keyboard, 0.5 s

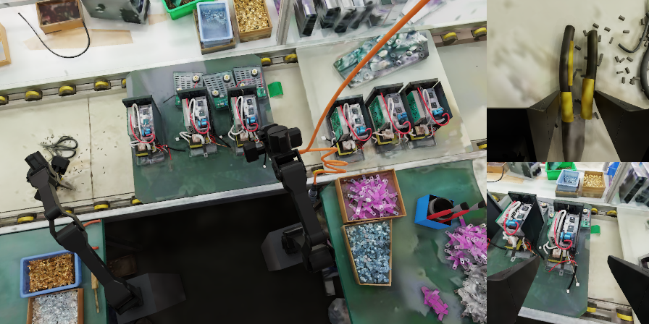R 76 1115 443, -23 66 72, 95 -2 32, 86. L -779 1447 377, -37 91 19, 33 -6 94, 40. Camera 1468, 0 95 30, 100 0 0

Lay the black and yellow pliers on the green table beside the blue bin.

L> d3 r25 s3 x40
